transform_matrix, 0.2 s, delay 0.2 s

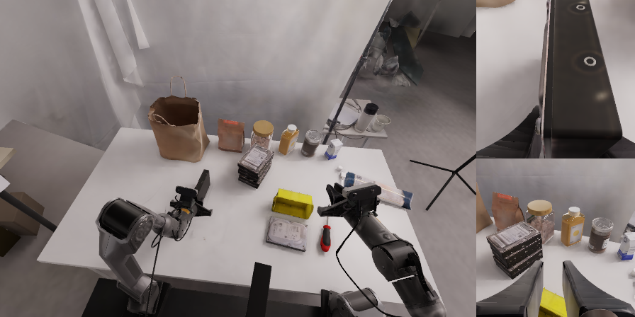R 250 -230 325, 91 27 -31, 29 -96 0, 16. L 333 208 46, 80 -14 -58, -17 -98 0, 26. Camera -117 25 871, 64 3 -77, 8 -100 2
right matrix: 0.299 0.289 0.910 0.250 0.090 -0.957 0.274 -0.230 0.950 0.000 -0.312 0.325; gripper: 0.016
left matrix: 0.574 -0.174 0.800 0.333 -0.104 -0.985 -0.139 0.208 0.812 -0.003 -0.584 0.046; gripper: 0.026

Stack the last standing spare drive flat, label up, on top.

right matrix: 0.299 0.288 0.910 0.250 0.089 -0.958 0.274 -0.230 0.950 -0.001 -0.312 0.325
left matrix: 0.511 -0.173 0.842 0.344 -0.091 -0.985 -0.148 0.206 0.855 -0.001 -0.519 0.065; gripper: 0.000
